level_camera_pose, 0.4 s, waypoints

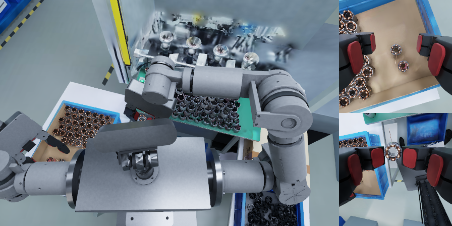R -104 852 381, -21 97 8, 91 22 -35, 8. L -532 1000 234, 35 91 -23, -60 3 -80, 106. Base. Head 7 48. Camera 1216, 2 89 45, 100 -2 0
R474713345479597508591522465008 L367750308535591477440503420106 B500500500 E500500

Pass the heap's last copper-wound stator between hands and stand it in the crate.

R474713345479598508591522464000 L399741322555579472442512419106 B500500501
